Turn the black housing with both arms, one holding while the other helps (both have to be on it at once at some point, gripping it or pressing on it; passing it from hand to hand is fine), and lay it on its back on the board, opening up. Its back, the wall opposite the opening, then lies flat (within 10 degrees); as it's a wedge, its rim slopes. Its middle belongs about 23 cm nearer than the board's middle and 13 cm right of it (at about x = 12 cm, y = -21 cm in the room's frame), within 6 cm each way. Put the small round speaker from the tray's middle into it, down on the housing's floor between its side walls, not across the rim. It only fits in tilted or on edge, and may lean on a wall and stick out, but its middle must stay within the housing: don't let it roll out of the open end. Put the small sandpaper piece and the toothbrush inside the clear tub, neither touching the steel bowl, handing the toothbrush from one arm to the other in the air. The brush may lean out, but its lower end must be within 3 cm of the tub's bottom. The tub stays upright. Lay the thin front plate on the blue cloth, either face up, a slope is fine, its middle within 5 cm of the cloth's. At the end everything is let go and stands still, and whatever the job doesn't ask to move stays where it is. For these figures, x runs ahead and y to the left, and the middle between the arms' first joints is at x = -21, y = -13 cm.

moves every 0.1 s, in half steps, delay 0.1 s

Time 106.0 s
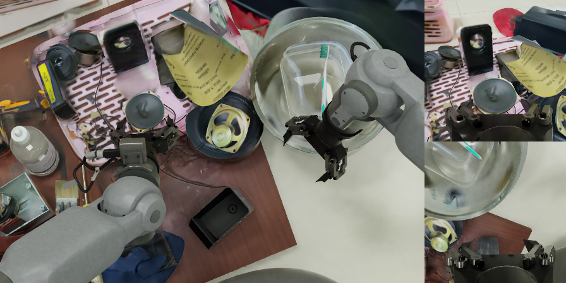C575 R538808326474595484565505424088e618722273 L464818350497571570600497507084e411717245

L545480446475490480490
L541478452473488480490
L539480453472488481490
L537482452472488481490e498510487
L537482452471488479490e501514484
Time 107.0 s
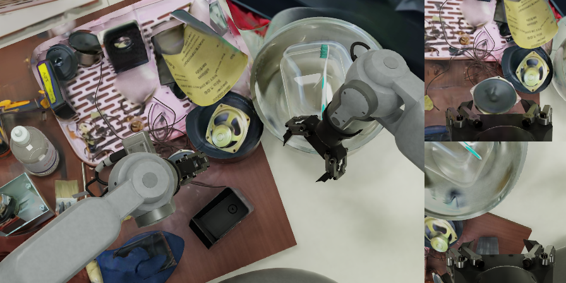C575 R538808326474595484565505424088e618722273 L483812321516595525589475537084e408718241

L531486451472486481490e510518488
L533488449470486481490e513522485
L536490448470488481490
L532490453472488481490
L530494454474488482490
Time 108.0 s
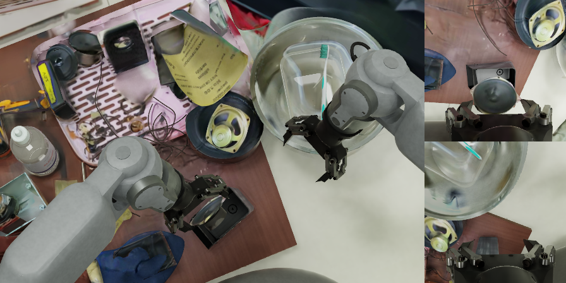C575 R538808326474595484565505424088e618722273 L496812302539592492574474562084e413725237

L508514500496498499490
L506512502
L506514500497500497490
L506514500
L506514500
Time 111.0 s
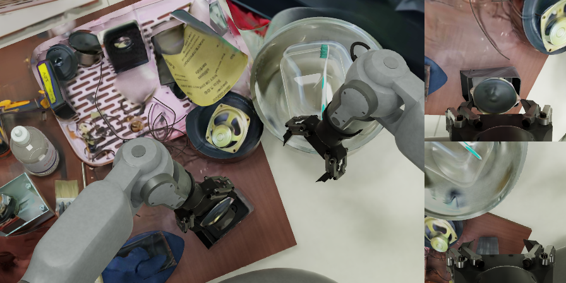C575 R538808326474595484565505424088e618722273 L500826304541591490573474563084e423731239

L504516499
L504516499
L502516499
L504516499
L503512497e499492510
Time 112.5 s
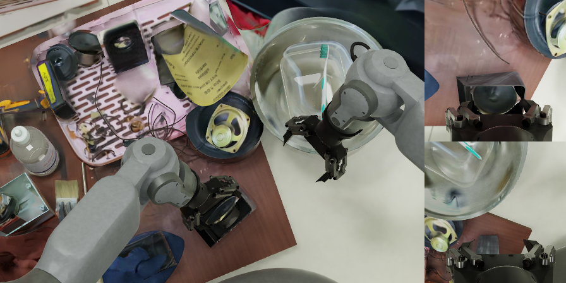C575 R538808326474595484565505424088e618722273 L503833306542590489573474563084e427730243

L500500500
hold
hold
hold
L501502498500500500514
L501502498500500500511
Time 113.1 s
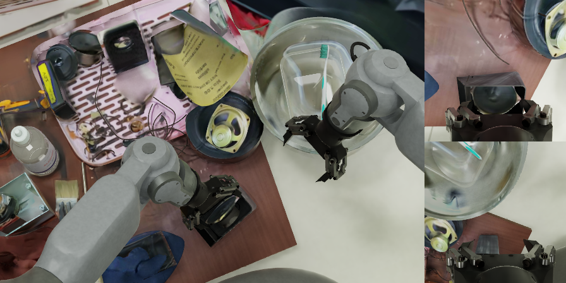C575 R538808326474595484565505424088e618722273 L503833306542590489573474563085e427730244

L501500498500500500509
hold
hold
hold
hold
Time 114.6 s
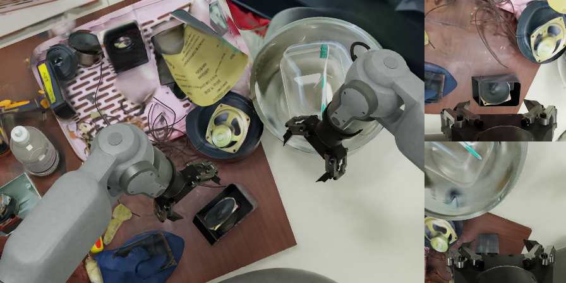C575 R538808326474595484565505424088e618722273 L489813309537593494574475563094e414725239

L463484529505498506500
R471500492499500502460 L461486528505498506500
R442500485498500501460 L447488531506498508500
R421500477495498503461 L434482541508496509500
R440500483497498503480 L457488527505498506500
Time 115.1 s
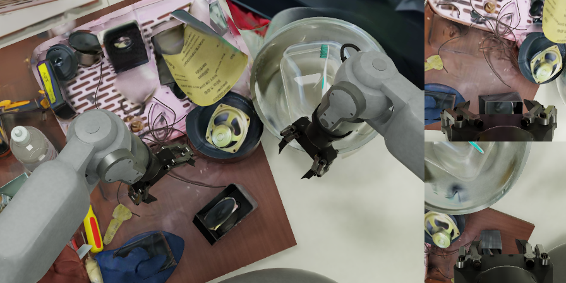C575 R530808324473595483565505424048e614724275 L476809318531595500574476562094e410721240

R444502484498498501492 L457488527506498508500
R437502482498498501500 L449484533506498508500
R419502477495498503500 L436480540508496509500
R445504482 L454486528505498506500
R444502484 L457488527505498506500
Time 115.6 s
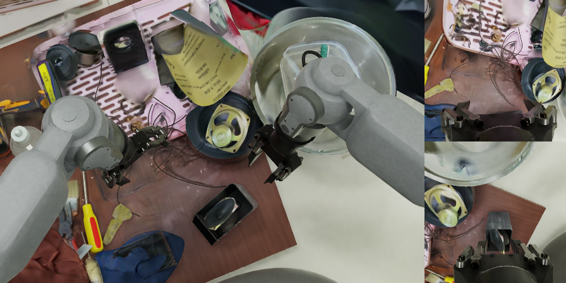C575 R517808320472594481566504425041e605730277 L465806324526597505575477562094e407717240

R437502482498500501500 L448486535506498508500
R419500477494498505500 L436482542508496509500
R445502482e470506518 L454486528507496506500e483476508
R446502484e470504518 L455488526505498506500e483474508
R440504483498500499500 L447486531506498508500
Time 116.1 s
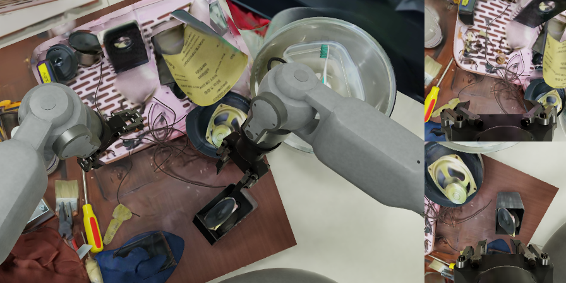C575 R502809317471593478566503425041e595733280 L454802332520597511575478562094e404713242

R423502478495498503500 L437482538507496510500
R443502481 L455490525504498507500
R446506484 L457488527505498506500
R437510482 L447486533507498506500
R422510475498500501500 L434482539508496509500e487472511
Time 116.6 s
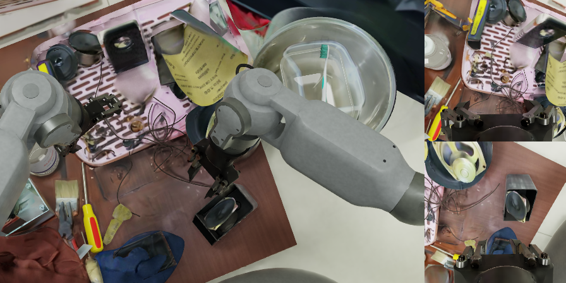C575 R489810313471593477566502425041e586736283 L443799339514598516575479563094e402709243

R445506482e463502514 L455488526505496506500e488474511
R446512484498498501500e463500514 L479496508
R440520485 L494502498
R428524477496500501500 L496500501
R447514483
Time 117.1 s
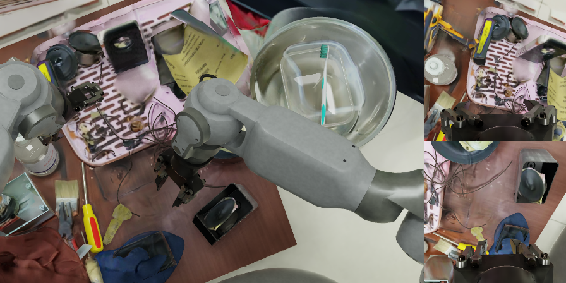C575 R474813309470592475566501425041e574737285 L436797343511598519575480563094e400705245

R452522486 Le494482507
R444532486 Le493480508
R434538477 L492502500
R451524482 L496502499
R454528485e459496505
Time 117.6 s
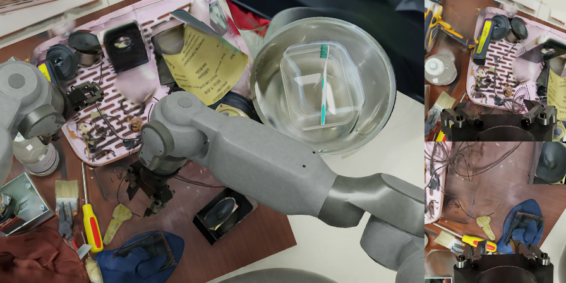C575 R461820306470592474566500425041e562739284 L436796343511598519575480563094e400703246

R449538487e451496503
R447544481 Le496486505
R459534482 Le494484507
R474532490 L494500500
R485534496 L496502499
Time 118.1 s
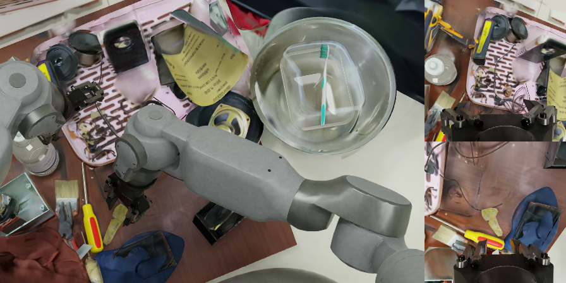C575 R450829303469592474566501425041e551739283 L436796343511598519575480563094e399701246

R489534495
R489528495
R490522497
R492516498
R492512498
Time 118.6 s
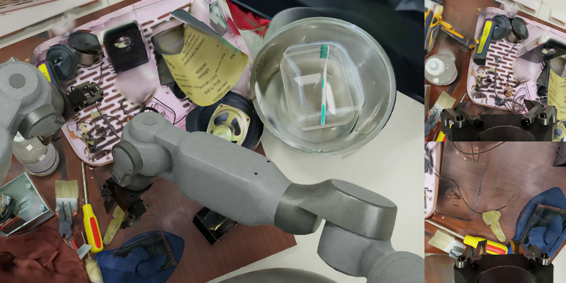C575 R449836303470592474566500425041e547739282 L436797343511598519575480563094e399701246

R493512496
R493512496 Le496488505
R494512498 Le496488505
R494510498
R494506498
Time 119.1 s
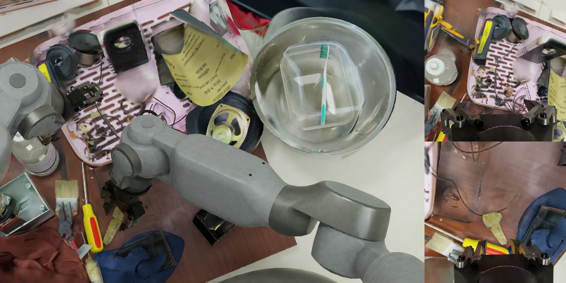C575 R448839302470592474566500425041e545738282 L436797343510598519575480563094e399699247

R494500498
R496498499
R496498499
R496498499
hold
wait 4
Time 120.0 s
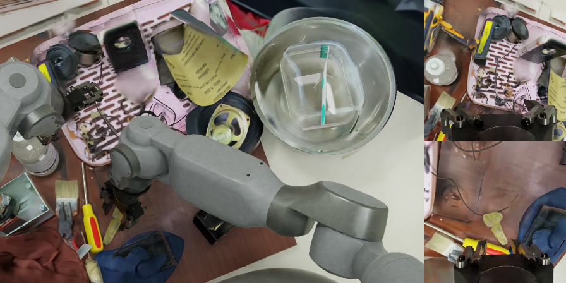C575 R447839302470592474566500425041e544738282 L436797343510598519575480563094e399699247

hold
R500508500
R499516502
R501518502
R502516501
R502518501
R502514501
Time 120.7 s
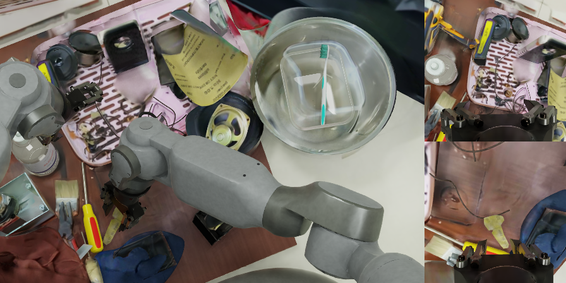C575 R447843302470592474566501425041e542738282 L436797343510598519575480563094e399699247

R502514501
R500514500
R502514499
R504510499
R502506501
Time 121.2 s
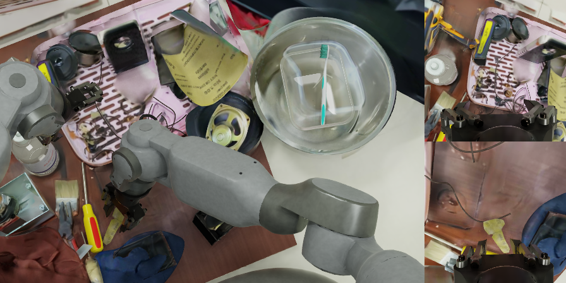C575 R447846302470592474566501425041e541737283 L436797343510598519575480563094e399699247

R500504500
R502504501
R500504500
R500504500
R502504501500500500494
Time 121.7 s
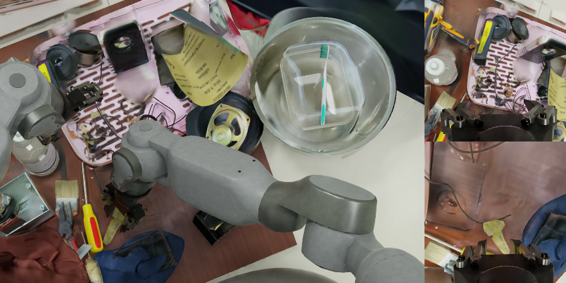C575 R447846303470592474566501425041e540736284 L436797343510598519575480563094e399699247

R502504499500500500494
R501502498500500500488
R501502498500500500488
R501502498500500500488
R501502498500500500488
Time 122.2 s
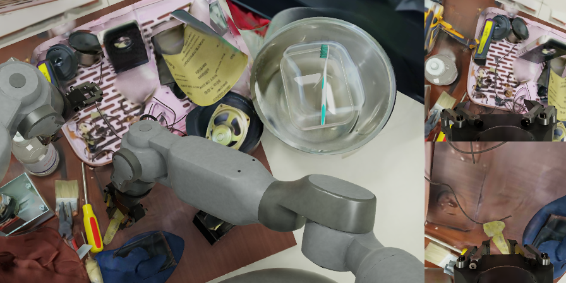C575 R447847303470592474566501425027e540736284 L436797343510598519575480563094e399699247

R501502498500500500488
R501500498500500500488
R500500500498500499491
R502500501500500500495
R504502507e502504494
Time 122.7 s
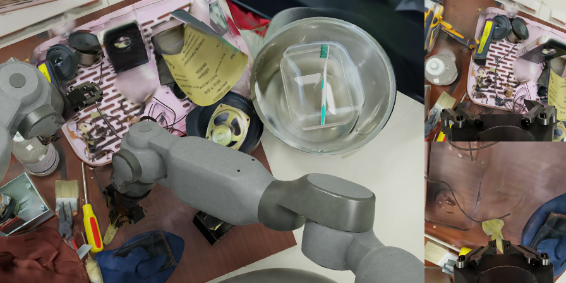C575 R447847302470591473566500425008e540736284 L436797343510598519575480563094e399699247

R505502504e503506490
hold
hold
hold
hold
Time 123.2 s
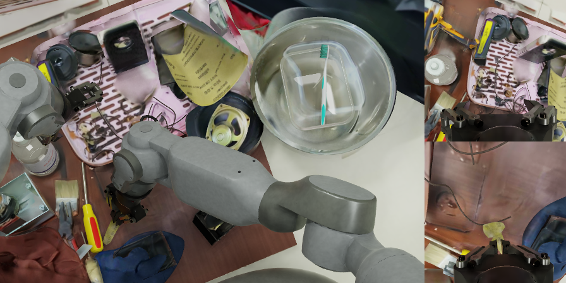C575 R447847303470592474566501425007e540736284 L436797343510598519575480563094e399699247

R500500500
R500502500
R500500500
R500500500
hold
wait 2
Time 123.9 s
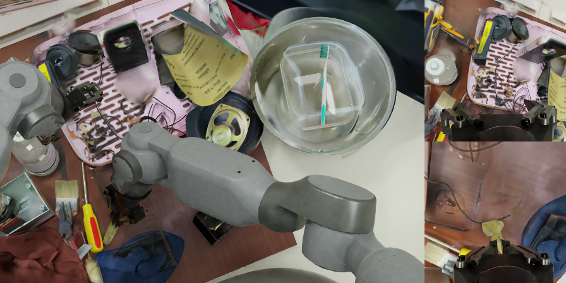C575 R447847302470592474567501425007e540736284 L436797343510598519575480563094e399699247

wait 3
R500498506498504501531
R500498508495506503531
R504500509498504501523
R505502506500502500507
hold
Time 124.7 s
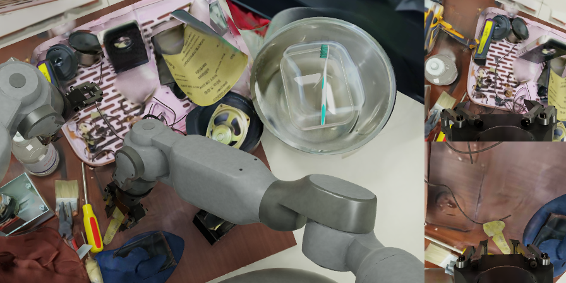C575 R447847303468591473565500424036e541736284 L436797343510598519575480563094e399699247

hold
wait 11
R500504500
R500506500
R500508500
R497504497
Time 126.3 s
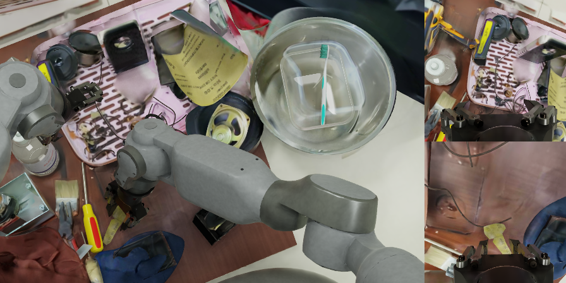C575 R447847303468591473564500423037e541736284 L436797343510598519575480563094e399699247

R501506496
R501504496
R503502497
R503502497
R503502497500500500494
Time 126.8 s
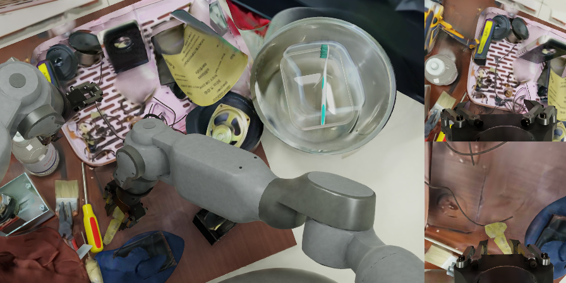C575 R447847303468591474564501423037e540735285 L436797343510598519575480563094e399699247

R503502497500500500494
R502502499500500500488
R502502499500500500488
R502502499500500500488
R502502499500498500488
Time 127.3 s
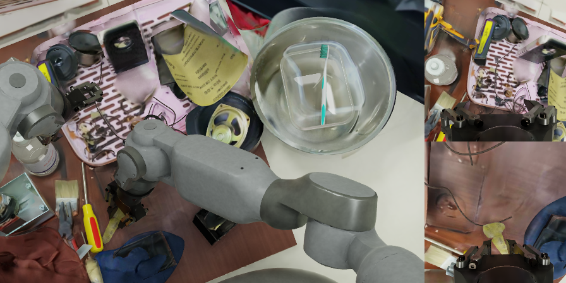C575 R447848303467591474564501423025e541736285 L436797343510598519575480563094e399699247

R500502500501498498488
R500502500501500498494
R502502501500500500494
R502502499500500500494
R502502499500500500504
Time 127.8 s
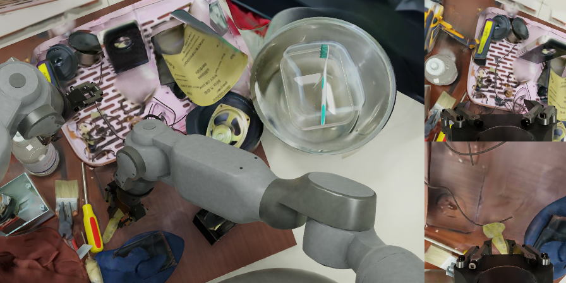C575 R447848303467591474564501424024e541735285 L436797343510598519575480563094e399699247

hold
hold
R500500500
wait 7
R509494519
R517486540
R520442545
R516402538e552512500
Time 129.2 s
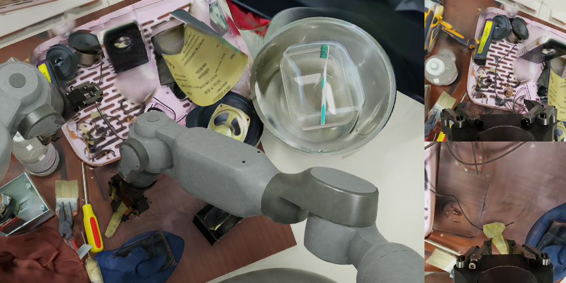C575 R450845307469591473564500423024e542735287 L436797343510598519575480563094e399699247

R524390540506494502500e561512499
R533394543507494504500
R553426547511492499500
R560452544511490497500
R558464538511488497500
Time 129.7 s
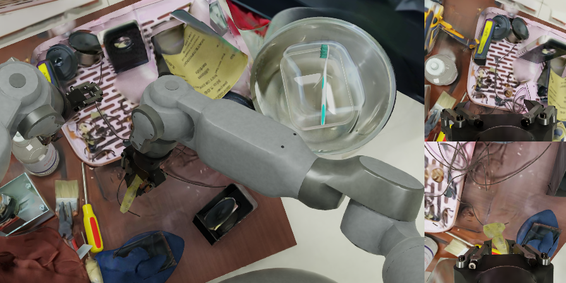C575 R460824316472593476568502427024e556735290 L436797343510598519575480563094e399699247

R538476526509492498500
R538476526509492498500
R550472529509488496500
R562468539512488495500
R540478526509492496500
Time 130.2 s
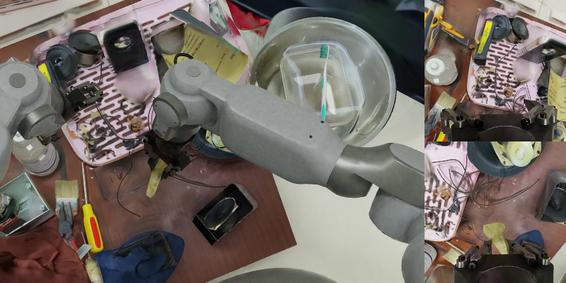C575 R472818324477595481574505433024e566732294 L436797343510598519575480563094e399699247

R541480524507492498500
R550476529509488498500
R561472541511488497500
R542480527507492496500
R542482527507490498500
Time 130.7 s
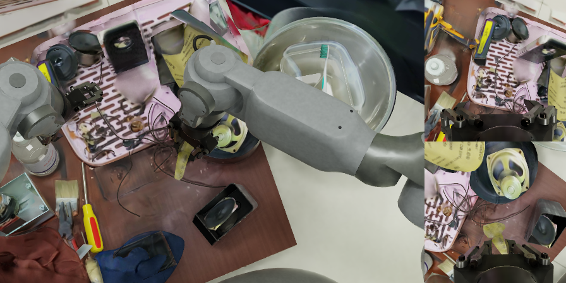C575 R485812331481597486580507440024e575728296 L436797343510598519575480563094e399699247

R552482530509486498500
R566478540511486497500
R542484527509490498500e537472515
R542488529509490498500e537472515
R553490532509486498500
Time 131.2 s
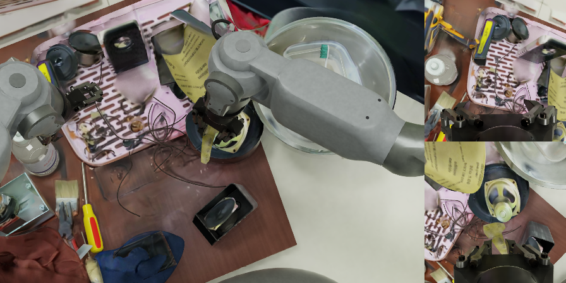C575 R496809339484598491585509449024e584723299 L436797343510598519575480563094e399699247

R565488542511486499500
R544488529506492500500
R544490529506490500500
R548492535508486500500
R564492544511484499500
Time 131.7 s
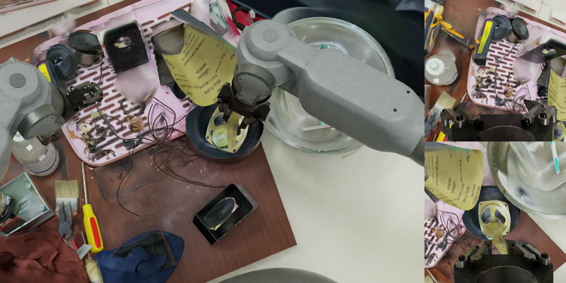C575 R510807348486599497591512460024e593718300 L436797343510598519575480563094e399699247

R544494529508490500500
R544496529506490502500
R549498533508484502500e535472502
R566500544510484501500
R549500531507490498500
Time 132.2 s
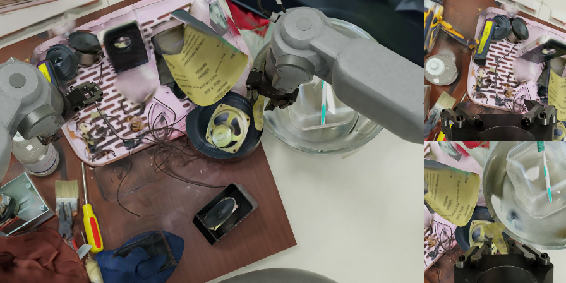C575 R520806356484599502595515471024e601713299 L436797343510598519575480563094e399699247

R548502528504490499500
R548500535508484502500
R568502545508486500500
R546502528504492499500
R542512527506490500500e517474505
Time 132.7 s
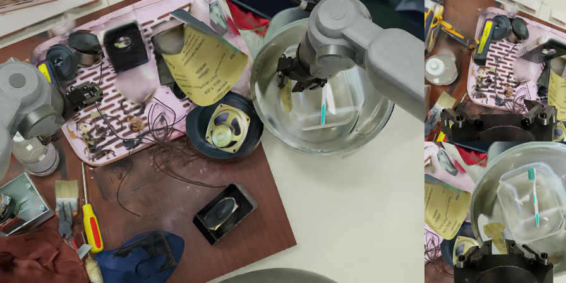C575 R533807365484599506597517483024e607708298 L436797343510598519575480563094e399699247

R545520532508486502500e517472505
R570528537507486498500
R548520522504492499500
R525534514502496501500
R516558509502494501500e486498513
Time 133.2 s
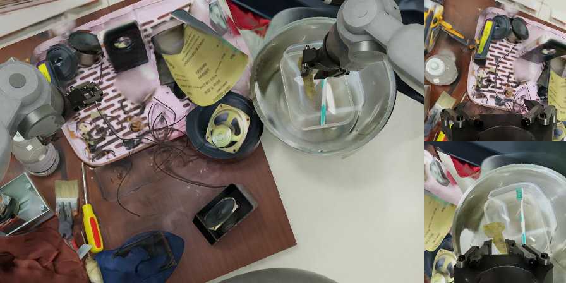C575 R543811373482598510598519493023e610705299 L436797343510598519575480563094e399699247

R521574506501492498500e478498519
R514546502
R505548497
R492560498
R494572492e465516515
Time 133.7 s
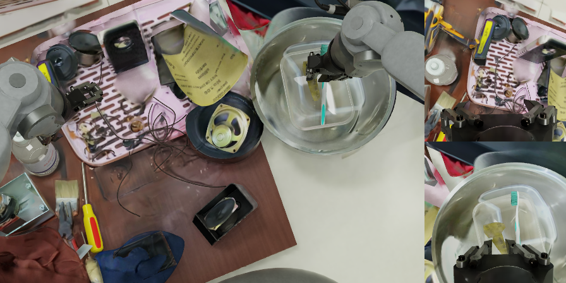C575 R547825375482598511598518497023e606705301 L436797343510598519575480563094e399699247

R494554492e470504516
R497540497
R495536496
R495534496
R495530494
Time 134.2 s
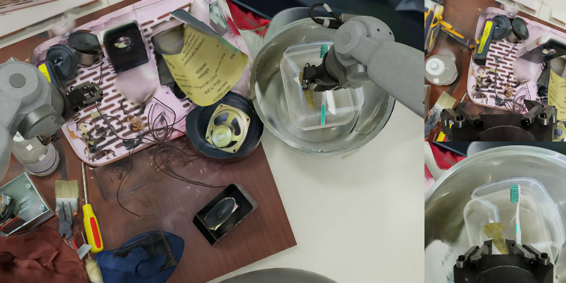C575 R547837375482598511598518497023e599708303 L436797343510598519575480563094e399699247

R495518494e486492513
R493514494e487486515
R497514497
R497516495
R492514498
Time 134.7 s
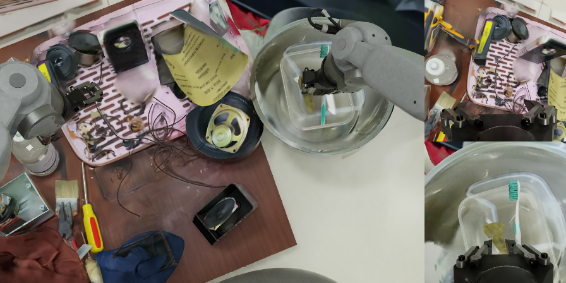C575 R547841374483598511598518497023e596708305 L436797343510598519575480563094e399699247

R495514496
R493514494e487494511
R493512494e488490513
R497506495
R496504493
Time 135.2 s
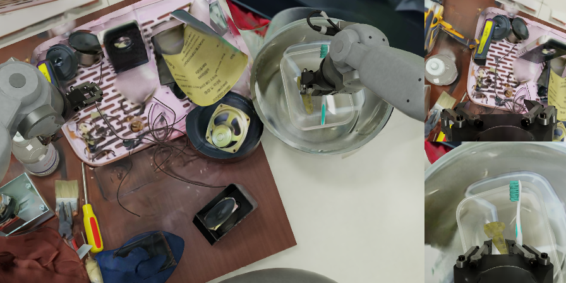C575 R546844375482598511598518496023e593708307 L436797343510598519575480563094e399699247

R496504493
R496504493
R496502493
R496502493
R496502493
R496502493
R496502493
R498502493
R499502498
hold
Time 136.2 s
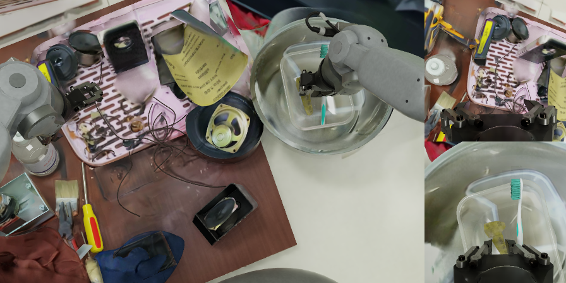C575 R546844374482598510598518497023e593708307 L436797343510598519575480563094e399699247

hold
R499502498500500500514
R499502498500500500510
R498500499500500500507
hold
R498498501
